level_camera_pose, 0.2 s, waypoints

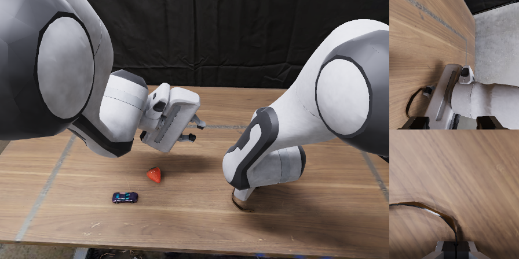R 183 694 492, 1 100 0, 60 -1 80, 1. L 4 508 528, 89 46 0, 46 -89 1, 40. Camera 714, 0 69 73, 100 0 0
R546674373501600500560499580001 L501627382589546500546411501040

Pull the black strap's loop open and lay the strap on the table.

R546675374502600500561499580000
